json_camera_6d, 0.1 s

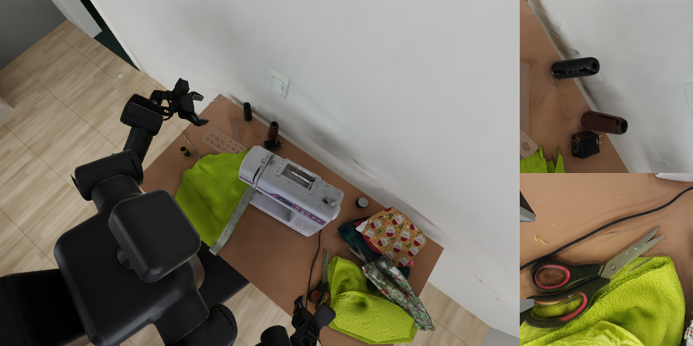R 183 492 889, 30 -9 95, 76 63 -18, 65. L -216 -261 1002, 78 -1 62, 25 92 -30, 107. Camera 1080, 0 -29 -96
{"right": {"position": [0.183, 0.492, 0.889], "rotation": [0.582, -0.772, -0.254, 0.755, 0.630, -0.182], "gripper": 0.065}, "left": {"position": [-0.216, -0.261, 1.002], "rotation": [0.569, -0.385, -0.727, 0.247, 0.923, -0.295], "gripper": 0.107}}

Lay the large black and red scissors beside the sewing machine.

{"right": {"position": [0.192, 0.487, 0.909], "rotation": [0.661, -0.678, -0.322, 0.644, 0.733, -0.220], "gripper": 0.044}, "left": {"position": [-0.216, -0.261, 1.002], "rotation": [0.569, -0.385, -0.727, 0.247, 0.923, -0.295], "gripper": 0.107}}
